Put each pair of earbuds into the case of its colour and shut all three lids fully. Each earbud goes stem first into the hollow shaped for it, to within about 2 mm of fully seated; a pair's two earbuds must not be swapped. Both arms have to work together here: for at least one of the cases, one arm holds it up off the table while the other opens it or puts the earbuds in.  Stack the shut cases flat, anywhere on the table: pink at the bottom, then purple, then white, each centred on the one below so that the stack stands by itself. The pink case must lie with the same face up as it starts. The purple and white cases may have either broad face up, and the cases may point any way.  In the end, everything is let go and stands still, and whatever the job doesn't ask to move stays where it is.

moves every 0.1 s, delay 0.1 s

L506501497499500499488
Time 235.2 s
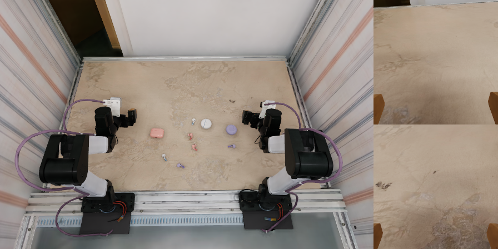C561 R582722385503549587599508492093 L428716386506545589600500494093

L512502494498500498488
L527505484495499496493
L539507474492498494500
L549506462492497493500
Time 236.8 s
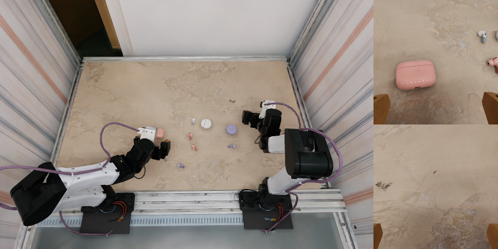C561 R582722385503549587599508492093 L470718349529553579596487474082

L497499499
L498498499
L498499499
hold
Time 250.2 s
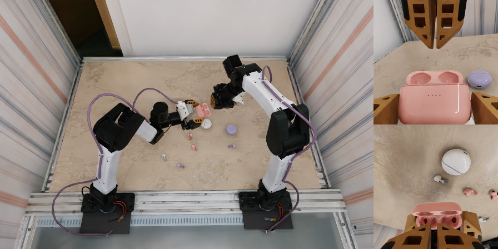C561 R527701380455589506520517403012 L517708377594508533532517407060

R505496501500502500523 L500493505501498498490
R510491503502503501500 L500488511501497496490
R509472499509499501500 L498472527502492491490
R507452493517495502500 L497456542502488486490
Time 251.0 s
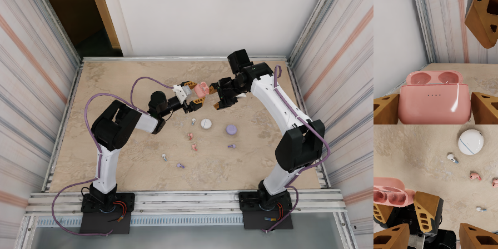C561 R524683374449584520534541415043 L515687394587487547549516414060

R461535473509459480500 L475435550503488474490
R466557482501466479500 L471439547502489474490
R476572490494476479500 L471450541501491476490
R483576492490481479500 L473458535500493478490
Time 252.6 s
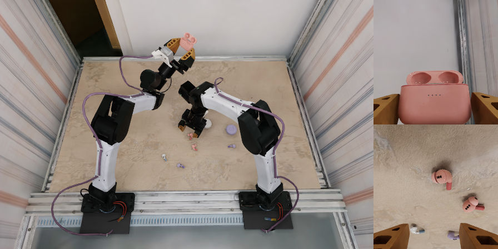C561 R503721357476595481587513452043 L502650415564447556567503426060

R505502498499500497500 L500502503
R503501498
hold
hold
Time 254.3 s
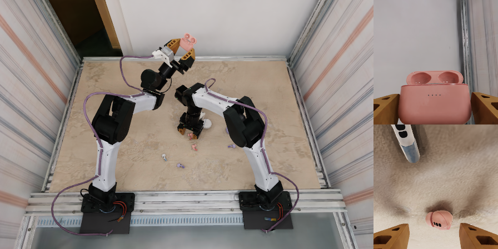C561 R503732359487595472590500457043 L502651416563448557568502426060

R506506504499502499500
R506503504
R506502503
R506502503
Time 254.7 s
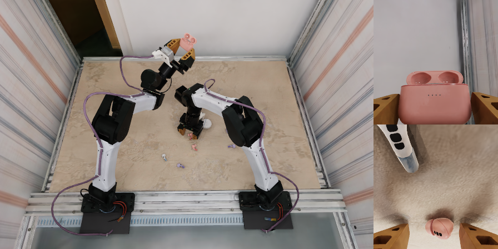C561 R503734359487595472590499457043 L502651416563448557568502426060

R506502503
R505502502
R504502500
R502502499
R501502498
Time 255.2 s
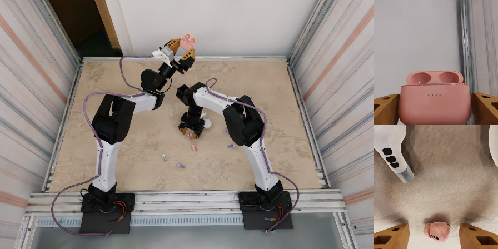C561 R504734361487595472589499455043 L502651416563448557568502426060

R501502498
R501502498
R501502498
R501501498
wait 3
R502501498499500499495
R504501497499500498495
R503501497499500498493
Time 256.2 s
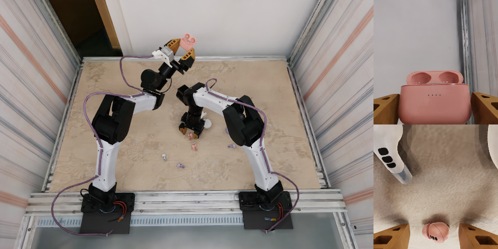C561 R504734360487595472589499455040 L502651416563448557568502426060

R503501498499500498493
R503501498499500498493
R503501498499500498493
R503501497499500498493
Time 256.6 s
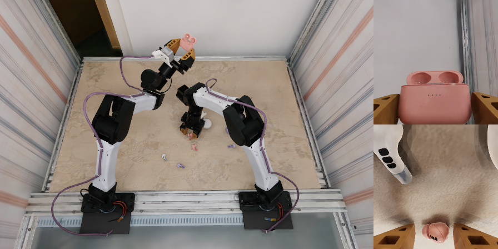C561 R504734360487595472589499455031 L502651416563448557568502426060

R503501497499500498493
R502501497499500499493
R502501497499500499493
R502497497499500499493
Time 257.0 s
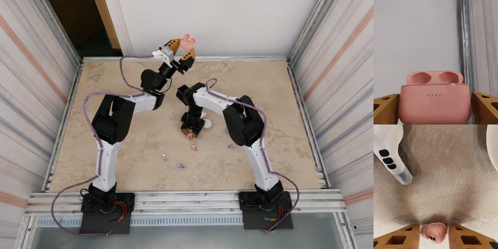C561 R505734361487595472589499455023 L502651416563448557568502426060

R502494497500500500495
R501486498501500501495
R500479498503500503506
R509461509510501501500 L494500504500498500490
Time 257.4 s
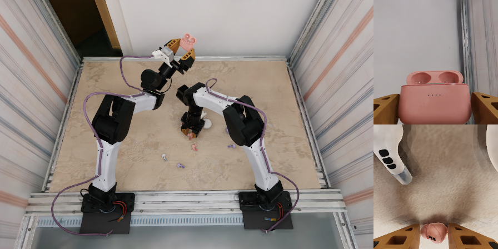C561 R505734360487595472589499455023 L502651416563448557568502426060

R518443521518502500500 L489501509500496500490
R530424540528504496500 L471503522501490500490
R540413553534505493500 L456506533501484500490
R546410556536507491500 L447513546502473499490
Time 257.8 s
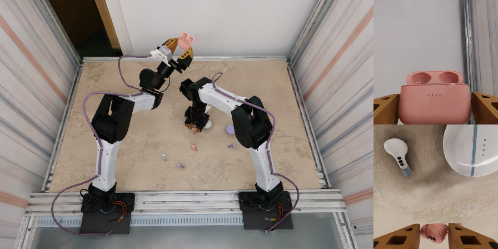C561 R511723366491598485589501454023 L498652419561448560570501429060

R548408556536508491500 L446519553503464499490
R551407548535509491500 L493524532503473500490
R552404543535510491500 L536526509503484501490
R555401535534511490500 L571520483503497501490
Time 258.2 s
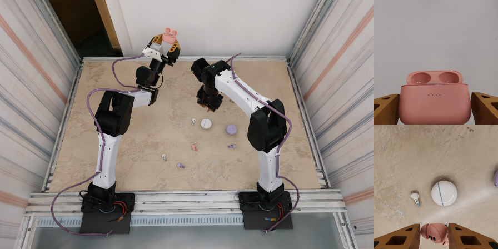C561 R525702381502599515585506447023 L485660435541448575587499451060

R557398529534512490500 L590512466504505501490
R560397520534513490500 L587506457504508501490
R563397513534514489500 L576502456505508501490
R559403505531513491500 L567502454504507500490
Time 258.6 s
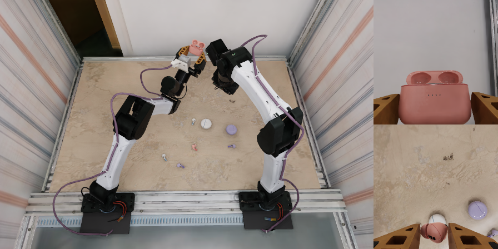C561 R542679389516591539579511440023 L514667425548449571583500444060

R554408501530512492500 L566503451504508500490
R538426499524509496500 L566504446503509500490
R524441498520506500500 L566503442503510500490
R511456500516502503500 L557502444503509500490
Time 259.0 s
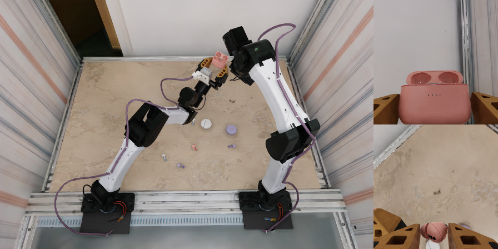C561 R556661390529580552573517434023 L537670409556449565576500435060

R504465501513500504500 L550501447504508500490
R502467501512500504500 L534500460504505500490
R502467501512500504500 L523499472503503500490
R502473501511500504500 L510497485503501500490
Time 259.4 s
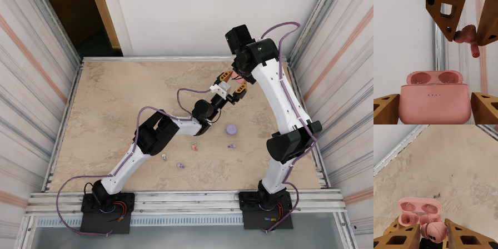C561 R557659390530579553573517434023 L553672393563449558568500427060

R501479501509500503500 L504496492503500500490
R502491501505500501500 L502496494503499500490
R502502501502500500500 L502496494503499500490
R502504500501500500500 L502496494503499500490
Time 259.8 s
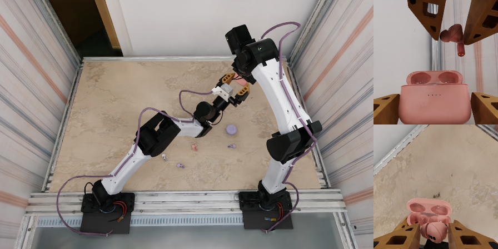C561 R557660389530580552573516434023 L554672392564449558567500426060

R501500502502500500500 L502496494503500500490
R500492504505500501500 L502496494503500500490
R500490504506500502500 L502497495
R500489504506500502500 L502498496
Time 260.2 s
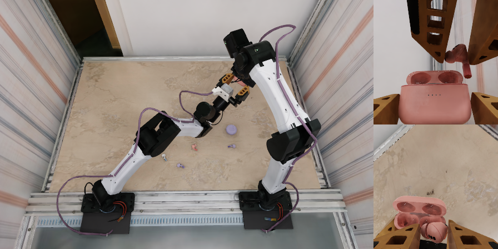C561 R558664388532581549573512433023 L555671391563448558568502427060

R500488505506500502500 L501499498
R500487505507500502500
R500486505507500502500
R500487505507500502500
R500487505507500502500
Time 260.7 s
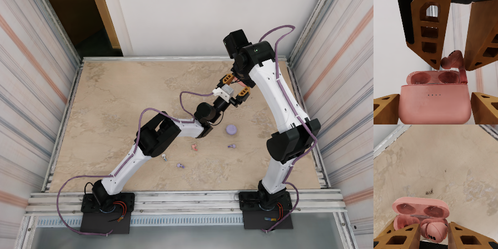C561 R558664388532582548573511433023 L555671391563447557568503427060

R500488504506500502500
R500489502505500501500
R500492500503500501500
R500496500
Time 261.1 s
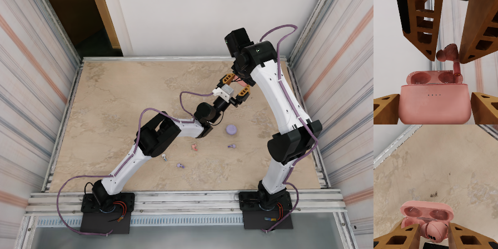C561 R558662389530580552573515434023 L555671391563447557568502427060

R500498500
hold
hold
R500503503498498498500
R499506506497495495500
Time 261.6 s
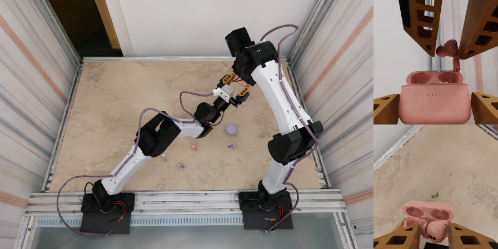C561 R558662389530579553573516434023 L555671391563447557568503427060

R499507506497497496500
R499508505497499498500
R498511505497500499500
R498513505496500499500
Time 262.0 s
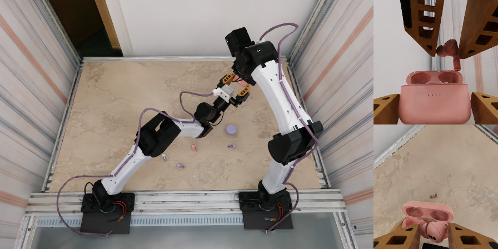C561 R558661389531579553575514436023 L555671391563447557568503427060

R498514505496500499500
R498515506496500499500
R498516505495500498500
R497518504495500498500
R497518504495500498500
R497518504495500498500
R497518504495500498500
R497517504495500498500
R497515504495500499500
R498511502497500499500
R499505500
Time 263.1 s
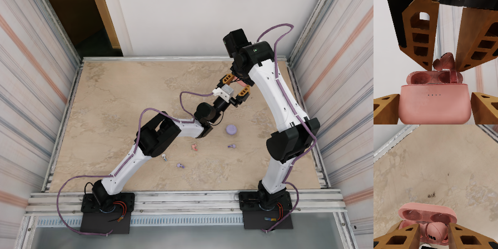C561 R558665391532581550575510435023 L555671391563447557568503427060

hold
R500497499
R500497499
R500497499
R500497499
R500497499
R500497499
R500497499
R500497499
R500497500
R500497500
R500497500
R500497499
R500497499
R500498500
R500498500
R500498500
R500498500
R500498500 L498500502499498499490
R500498500 L496500504498497498490
R500498500 L495500505498496498490
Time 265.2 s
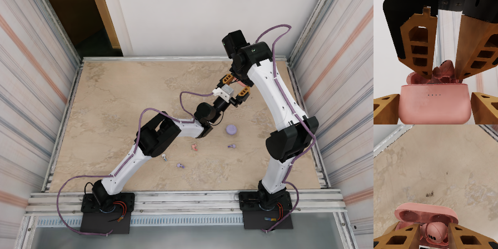C561 R558667391533581549576509435023 L555671391563447557568502427060

R500498500 L495500505498497498490
R500498500 L496499504499497499490
L498499502
L498500501
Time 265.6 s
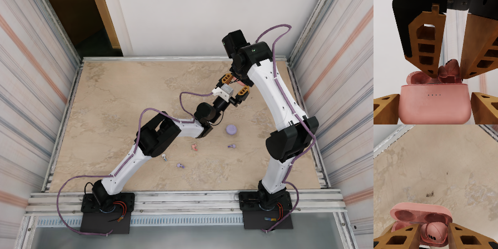C561 R558666391532581549576509435023 L554671391561447559570501428060

R500500499 L498500502
R500502499499500500500 L498499502
R499503499 L498500501
R499505498498500499500 L499499501
R499505498
R500505498
R500505498
R500505498
R500505498
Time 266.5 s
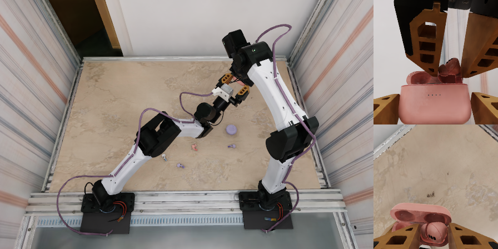C561 R558666391532581549575510435023 L554671392561447560570500429060

R500505498
R500505498
R500505499
R500504499
R500504499
R500504499
R500504499
R500504499
R500504499
R500504499
R500504499
R500504499
R501504499
R501504499
R501504499
R501504499
R501503500
R500502500
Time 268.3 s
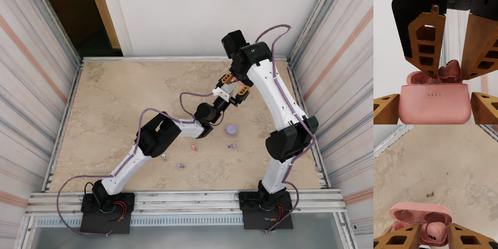C561 R557667391533581549575509435023 L554671392560447560571500429060

hold
hold
hold
hold
R500499500500500501514
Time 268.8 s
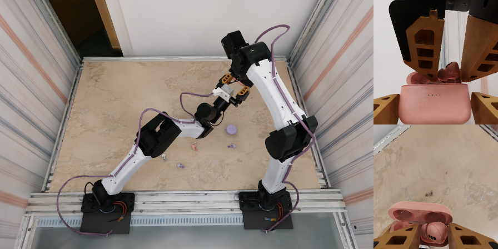C561 R557667391533581548575508435023 L554671392560448560571500429060

R500499500500500501506
hold
R499498504
R498498504
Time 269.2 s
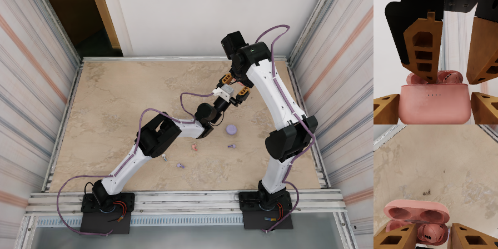C561 R558668390534582547575506435029 L554671391560448560571500429060

R498498504
R498498503
R499498503
R498498502
R498496503502499502500
R498493503503500502500
R500488504505500502500
R501484505506500503500
R502476507509502504500
R504470508511503505500
R495458497511490504500 L495499505
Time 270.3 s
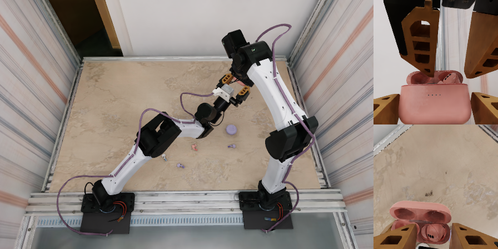C561 R558665390533581549575509435029 L554671391560448560571500429060

R485449484510477502500 L491498510
R466454466506458497500 L479495524501497500490
R451458452503443493500 L467492537502496501490
R439486451497438489500 L454489548502495501490
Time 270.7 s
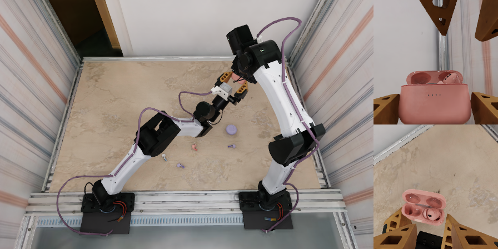C561 R555658388525579556583512446029 L552671394559448561572500430060

R437515459491439485500 L446485553502495502490
R438542468486442481500 L442481551502495502490
R438553471484444481500 L442477546502496502490
R441560471483445482500 L442473541502496502490
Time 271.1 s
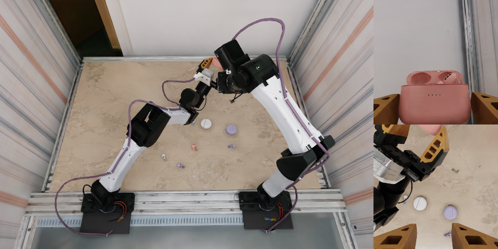C561 R536661372500585553600496507029 L532671415552447567580503441060

R443568471481447483500 L440469537502496501490
R450576469479451483500 L437464533503496501490
R455579468478455484500 L434462531503496501490
R464582466476460484500 L438463525503497501490
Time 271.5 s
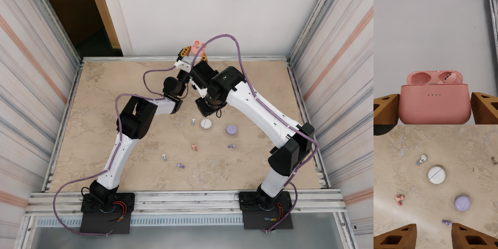C561 R521683362498595530582485556029 L510669430546448572586506450060

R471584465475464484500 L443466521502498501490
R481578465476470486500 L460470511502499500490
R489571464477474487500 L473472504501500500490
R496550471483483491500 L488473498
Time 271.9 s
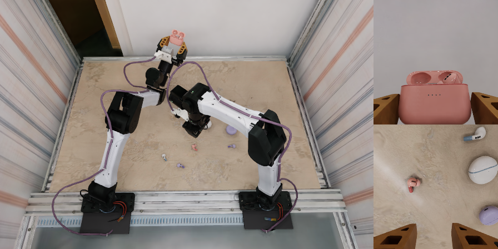C561 R513709353512599506556489582029 L490665440539447575590508458060

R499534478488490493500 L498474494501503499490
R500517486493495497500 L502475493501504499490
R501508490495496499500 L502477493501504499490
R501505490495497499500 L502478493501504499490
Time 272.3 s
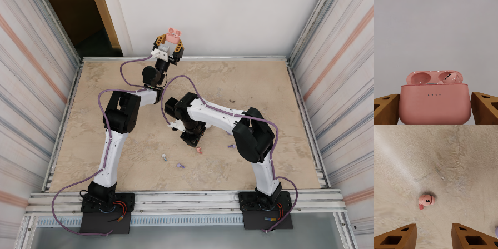C561 R512719348519598498548493587029 L487664441539447575591508459060

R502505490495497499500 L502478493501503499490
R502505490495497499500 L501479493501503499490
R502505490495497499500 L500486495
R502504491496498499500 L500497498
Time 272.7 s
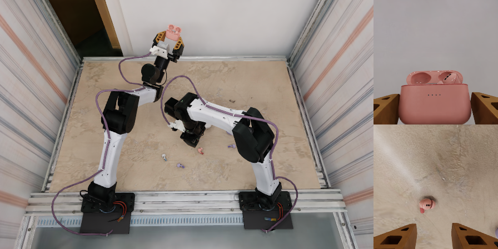C561 R512720348518598497547494588029 L487658439540444573590508457060

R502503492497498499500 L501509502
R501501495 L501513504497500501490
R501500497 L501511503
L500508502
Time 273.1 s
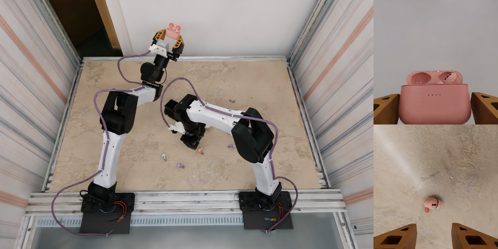C561 R512721346519598495545496589029 L488656439541445573589508456060

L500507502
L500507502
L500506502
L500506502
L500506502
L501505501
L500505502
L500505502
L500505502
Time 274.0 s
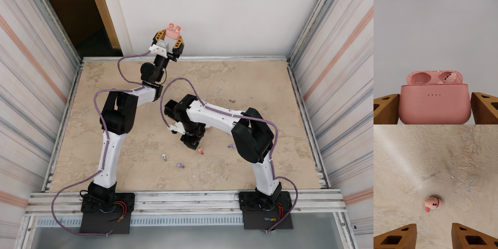C561 R512721346519598495545496589029 L488657439541445573589508456060

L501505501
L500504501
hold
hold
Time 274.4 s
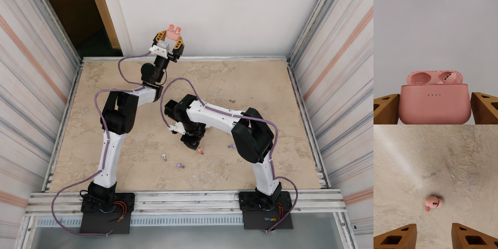C561 R512721346519598494545496589029 L488658439541446573589508456060

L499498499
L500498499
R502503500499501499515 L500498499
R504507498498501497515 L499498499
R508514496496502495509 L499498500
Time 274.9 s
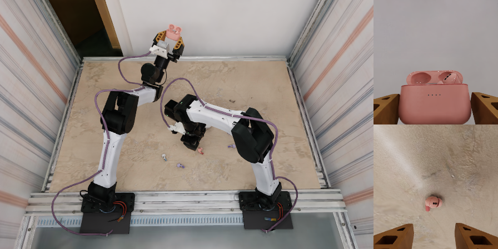C561 R512721346520598494545496589039 L488658439541446573589508456060

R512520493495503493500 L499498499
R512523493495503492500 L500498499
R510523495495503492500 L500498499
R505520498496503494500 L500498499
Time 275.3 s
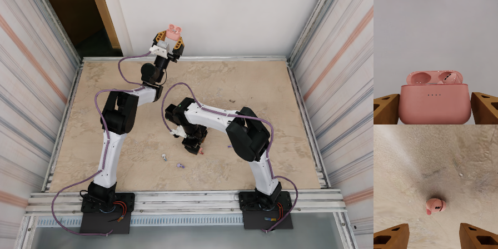C561 R515726344526596489545498589043 L488658439541446573589508456060

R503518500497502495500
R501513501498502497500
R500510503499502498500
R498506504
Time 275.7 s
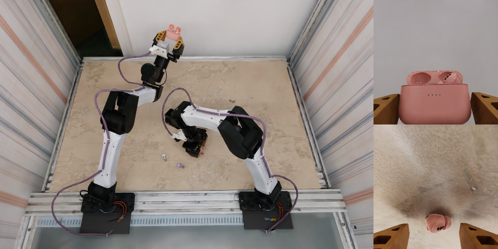C561 R517732342532594484545500589043 L488658439541445573589508456060

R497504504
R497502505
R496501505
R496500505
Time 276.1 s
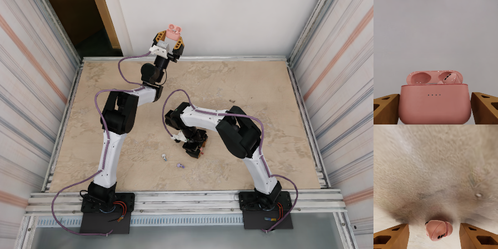C561 R517734342533593483545500589043 L488658439541445573589508456060

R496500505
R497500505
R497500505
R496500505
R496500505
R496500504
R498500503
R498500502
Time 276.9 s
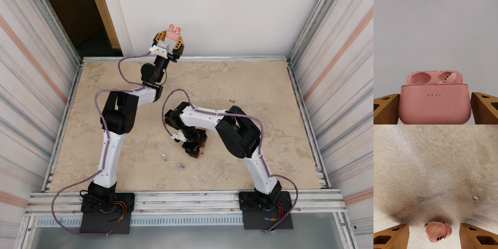C561 R517734342533593484546499589043 L488658439541445573589508456060

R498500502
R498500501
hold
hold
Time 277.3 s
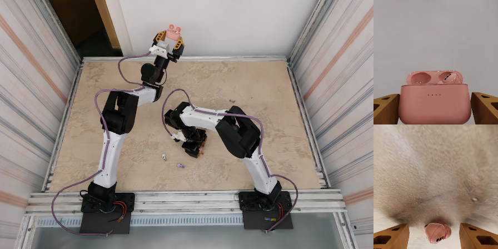C561 R516734343532593484546499589043 L488658439541445573589508456060

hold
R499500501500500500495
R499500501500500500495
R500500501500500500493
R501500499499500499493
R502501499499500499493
